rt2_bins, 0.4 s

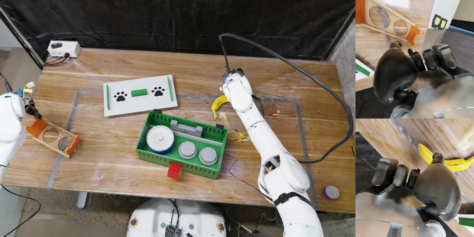R 756 -219 67, -2 -35 -94, -100 6 0, 59, tips -34 -127 242, -31 -198 243, -7 -144 142, 13 -146 137, 32 -150 128. L 549 553 166, -15 -1 -99, 65 75 -11, 27, tips -33 150 231, -33 185 232, -12 153 144, 5 159 133, 24 162 123. Camera 111 -8 1038, 46 2 -89, 5 -100 0

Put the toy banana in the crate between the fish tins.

0 128 128 128 128 128 128 90 128 128 128 128 128 128 128 128 128 128 128 128 128 128 128 130 162 110 130 132 167 175 128 128 128 128 128 128 128 128 128 128 128 128 128 128 128
